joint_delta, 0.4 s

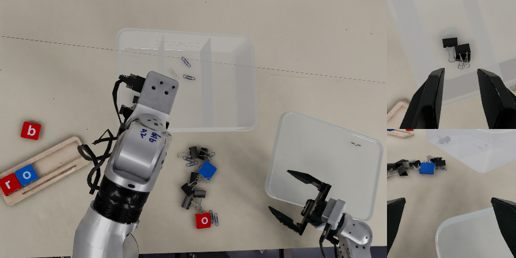R joints -1 -39 -11 -3 28 1 65, 242 -148 56, 51 84 -20, 85 -52 1, 82. L joints -88 44 -41 39 -79 83 17, 384 143 104, 41 -11 -91, -31 -95 -3, 32. Camera 293 208 700, 11 -25 -96, 0 -97 25

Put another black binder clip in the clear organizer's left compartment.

L444634292147657465100499
